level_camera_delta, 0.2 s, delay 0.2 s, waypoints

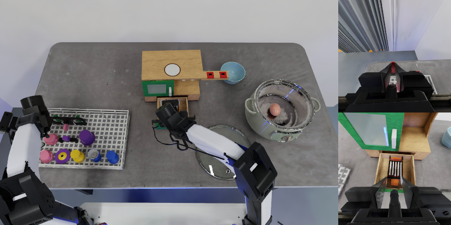R 19 837 417, -6 76 65, 100 0 9, 37. L -544 755 299, -80 60 2, 3 1 100, 9. Camera 915, 1 89 46, 100 -1 0

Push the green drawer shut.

R492525428517494502463 L500500500501500501491
